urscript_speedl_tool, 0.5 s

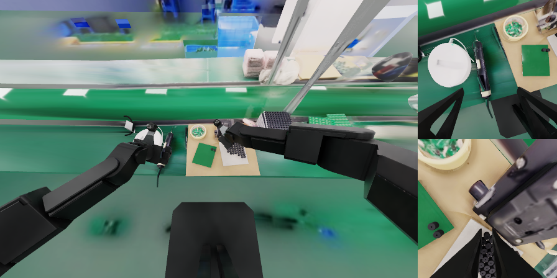R 88 610 340, -12 95 28, 72 -11 68, 18. L -212 506 237, 13 87 47, 96 0 -27, 99. Base. Camera 632, 0 87 50, 100 0 0

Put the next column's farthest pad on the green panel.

speedl(in_tool([-0.002, -0.002, 0.001, 0.00, 0.00, -0.01]), a=5) # right
rq_move(235) # right
speedl(in_tool([0.000, 0.000, 0.000, 0.00, 0.00, 0.00]), a=5) # left
rq_move(0) # left
set_base([0.000, 0.000, 0.000])
